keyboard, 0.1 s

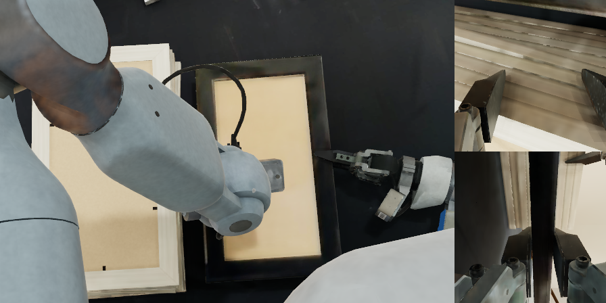R 153 1098 287, -97 5 23, -5 -100 0, 15. L -75 1059 265, -27 90 34, 8 37 -92, 58. Camera 1175, 0 97 26, 100 0 0

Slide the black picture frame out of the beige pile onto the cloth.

R> d6 f3 w1 l1 x15 L> x1
